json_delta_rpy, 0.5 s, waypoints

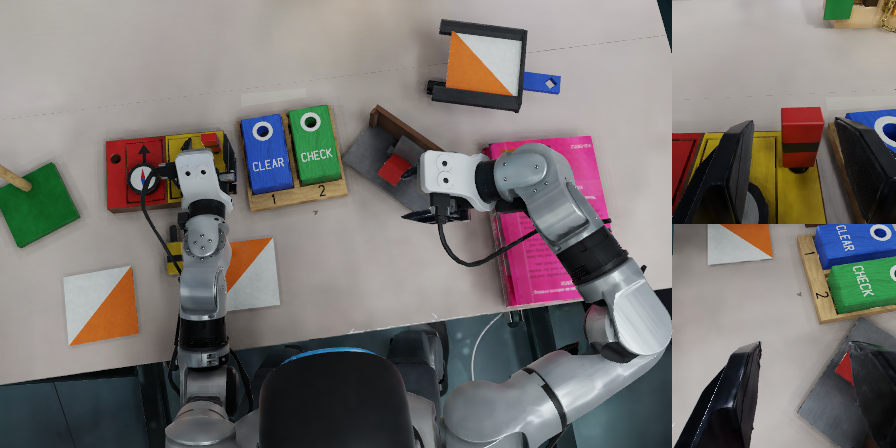R 286 -114 142, 11 75 -65, 99 -12 3, 47. L 415 149 69, 97 -1 -26, -1 -100 0, 45. Camera 81 0 921, 22 -2 -97, -10 -100 0

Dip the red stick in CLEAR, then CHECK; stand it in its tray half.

{"right": {"position": {"x": 0.0, "y": 0.1, "z": 0.0}, "grip": 0.57}, "left": {"position": {"x": 8.3, "y": -1.2, "z": -7.5}, "rotation": {"roll": 0.0, "pitch": -0.2, "yaw": -0.2}}}
